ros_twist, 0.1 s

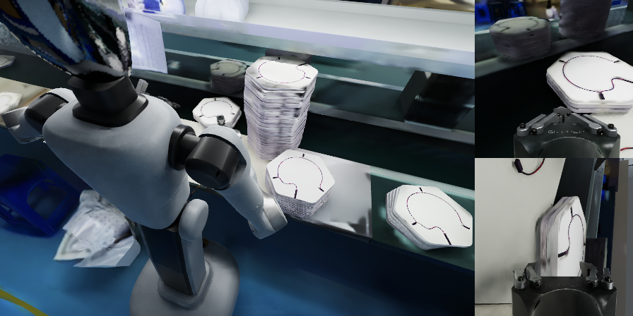R 545 23 60, 78 45 -43, 38 21 90, 70. L 567 269 96, 70 -44 -56, -53 -85 0, 0. Camera -290 -377 833, 62 23 -75, 34 -94 0

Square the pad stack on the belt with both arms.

right_twist: {linear: {x: -0.003, y: 0.002, z: 0.005}, angular: {x: 0.00, y: 0.00, z: 0.00}}
right_gripper: {position: 0.070}
left_twist: {linear: {x: 0.000, y: 0.000, z: 0.000}, angular: {x: 0.00, y: 0.00, z: 0.00}}
left_gripper: {position: 0.000}
